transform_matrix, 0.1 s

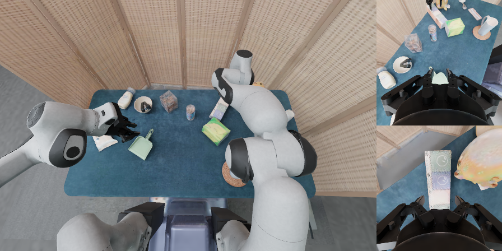R 755 -219 82, -2 1 -100, -47 -88 1, 85. L 432 248 261, 25 -40 -88, -85 -52 0, 35. Camera 213 -18 869, 39 4 -92, 7 -100 -1
right matrix: 0.881 -0.473 -0.025 0.755 -0.473 -0.881 0.005 -0.219 -0.024 0.007 -1.000 0.082; gripper: 0.085
left matrix: 0.459 -0.853 0.247 0.432 -0.754 -0.522 -0.400 0.248 0.470 -0.002 -0.883 0.261; gripper: 0.035

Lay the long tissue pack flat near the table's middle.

right matrix: 0.893 -0.450 0.001 0.758 -0.450 -0.893 -0.002 -0.217 0.002 0.002 -1.000 0.061
